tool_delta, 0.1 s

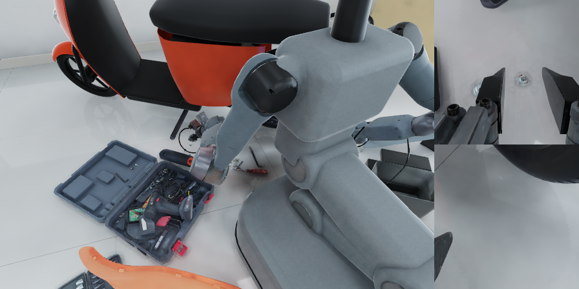R 469 935 1005, -55 60 58, 73 0 69, 101. L -142 964 993, -48 73 48, 72 0 70, 30. Camera 1033, 0 71 70, 100 0 0

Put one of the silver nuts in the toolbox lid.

L495503503500500500499
